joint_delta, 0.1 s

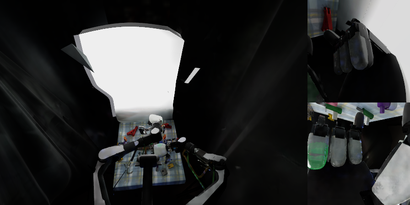R joints -31 -69 79 -86 58 5, 351 -68 43, -71 16 -68, -15 -99 -8, 69, tips 51 124 67, 59 31 75, 27 85 -6, 44 78 -15, 57 75 -29. L joints -3 -106 81 63 69 1, 524 -47 196, 4 -34 -94, 100 -1 5, 22, tips 38 -96 71, 42 -51 77, 19 -77 4, 34 -75 -9, 48 -74 -22. Camera -47 -45 1183, 64 0 -77, -3 -100 -3

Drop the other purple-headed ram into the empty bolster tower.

R497481517487510509497t500500500i500500500 L500500500500500500506t500500500i500500500
